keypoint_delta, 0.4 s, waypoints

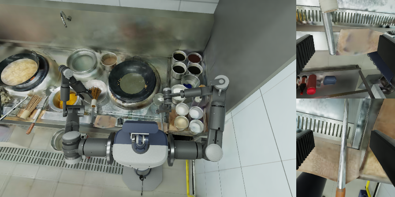R 147 1244 537, -1 98 18, 99 -1 10, 66. L -486 1165 631, 23 96 -15, 97 -23 1, 72. Camera 1378, 2 88 48, 100 -2 0

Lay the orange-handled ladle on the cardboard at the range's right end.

R498475516491502487508504488 L500500500504499500495501500
